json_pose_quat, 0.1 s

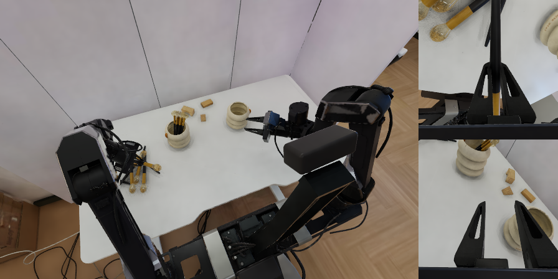R 342 -123 190, 66 70 -26, 74 -55 38, 35. L 376 301 122, 6 -37 -93, 72 -63 30, 12. Camera -44 193 802, 51 -21 -83, -37 -93 0
{"right": {"position": [0.342, -0.123, 0.190], "rotation": [0.123, -0.651, -0.456, -0.594], "gripper": 0.035}, "left": {"position": [0.376, 0.301, 0.122], "rotation": [0.185, 0.902, 0.387, -0.048], "gripper": 0.012}}

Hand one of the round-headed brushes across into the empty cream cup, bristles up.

{"right": {"position": [0.340, -0.088, 0.191], "rotation": [0.127, -0.596, -0.520, -0.599], "gripper": 0.036}, "left": {"position": [0.377, 0.266, 0.132], "rotation": [0.239, 0.905, 0.343, -0.075], "gripper": 0.000}}
